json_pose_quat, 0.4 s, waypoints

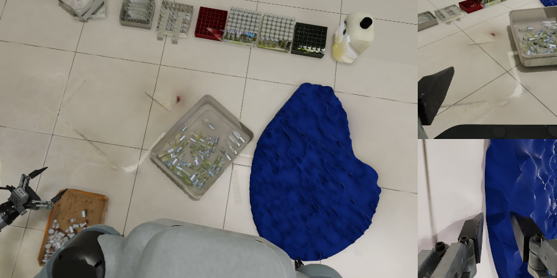R -22 -377 20, 80 28 -53, 56 -2 83, 30. L 131 530 306, 76 -51 -40, -56 -82 -2, 101. Camera 137 16 1331, 21 4 -98, 18 -98 0
{"right": {"position": [-0.022, -0.377, 0.020], "rotation": [0.239, 0.576, 0.659, 0.421], "gripper": 0.030}, "left": {"position": [0.131, 0.530, 0.306], "rotation": [0.155, 0.797, -0.252, 0.527], "gripper": 0.101}}

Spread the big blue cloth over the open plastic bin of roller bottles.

{"right": {"position": [-0.017, -0.377, 0.021], "rotation": [0.239, 0.575, 0.656, 0.426], "gripper": 0.000}, "left": {"position": [0.131, 0.530, 0.307]}}
